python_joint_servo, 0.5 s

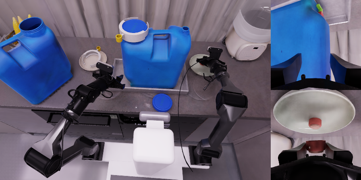R joints -9 113 -83 11 9 -10, 557 -390 101, 82 -13 -56, 16 99 0, 42. L joints -24 60 -56 -2 32 2, 301 164 243, 79 -36 -50, 41 91 0, 53. Camera -155 43 857, 52 3 -85, 4 -100 -1
right.servo_j([-0.163, 1.974, -1.448, 0.186, 0.160, -0.179])
right.gripper.move(0.042)
left.servo_j([-0.412, 1.051, -0.981, -0.037, 0.551, 0.035])
left.gripper.move(0.053)

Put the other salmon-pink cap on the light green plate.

right.servo_j([-0.167, 1.969, -1.442, 0.191, 0.174, -0.181])
right.gripper.move(0.000)
